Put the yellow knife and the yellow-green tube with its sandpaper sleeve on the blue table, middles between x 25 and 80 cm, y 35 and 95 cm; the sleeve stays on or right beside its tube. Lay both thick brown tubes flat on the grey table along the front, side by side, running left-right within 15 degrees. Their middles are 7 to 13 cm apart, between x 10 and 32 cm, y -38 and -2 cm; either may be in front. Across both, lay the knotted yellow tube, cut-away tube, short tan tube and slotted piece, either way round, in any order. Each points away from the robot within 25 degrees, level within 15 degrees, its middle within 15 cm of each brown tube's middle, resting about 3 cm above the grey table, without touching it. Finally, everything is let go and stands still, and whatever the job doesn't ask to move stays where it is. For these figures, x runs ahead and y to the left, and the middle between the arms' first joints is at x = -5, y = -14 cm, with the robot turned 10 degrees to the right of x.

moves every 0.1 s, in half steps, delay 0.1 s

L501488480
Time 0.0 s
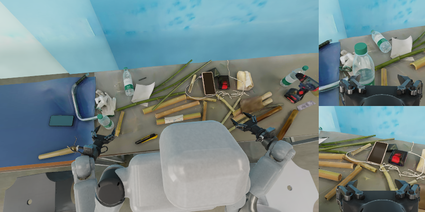C571 R615766328459556572588502548090e593746200 L422762308513558581598502483090e437720162

L503476462
L520480460500500500483
L533490470500500500483e513436465
L536496475500500500488e500432470
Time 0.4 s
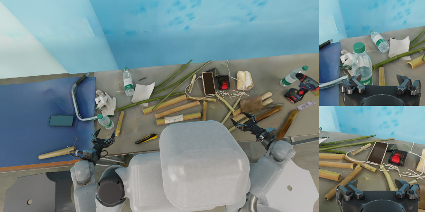C571 R615766328459556572588502548090e593746200 L424759302513557581599502483080e441715158

L531500480
L526500488498500500487
L521500491500500500487e492464489
L519500493500502500491e483458490
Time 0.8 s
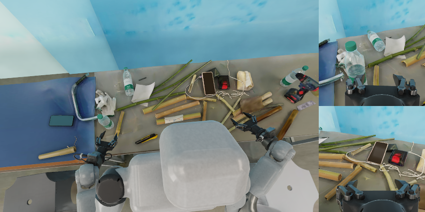C571 R615766328459556572588502548090e593746200 L430758299512557581599502483066e442705153

L518504490
L515500494
L513500496
L511500495e484470496
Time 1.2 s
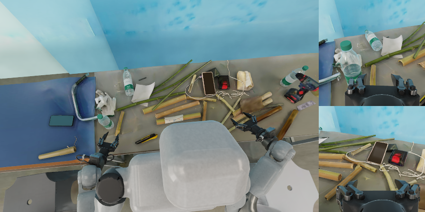C571 R615766328459556572588502548090e593746200 L433759297513558581598502482061e441700152

L511500495e480466495
L513502494
L507500497
hold
